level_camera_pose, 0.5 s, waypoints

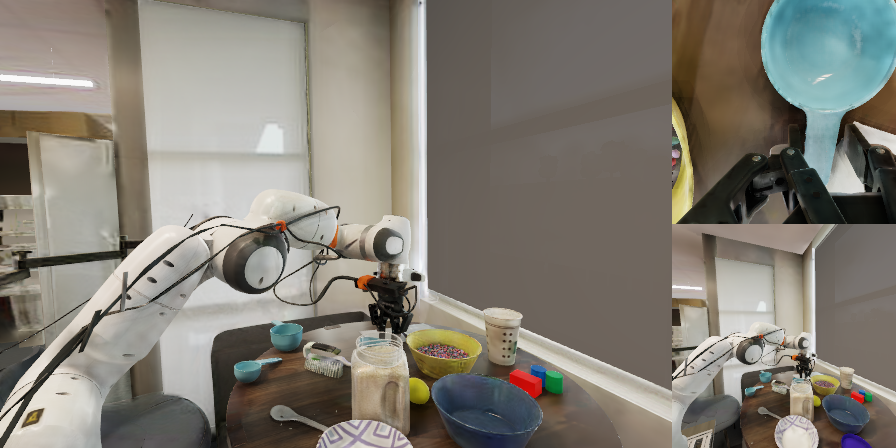R 138 382 894, -9 99 -9, -71 0 70, 37. Camera 407, 0 6 100, 100 2 0
R534596473491599491429500570037

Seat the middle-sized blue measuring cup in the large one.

R534595472493599492429500570000
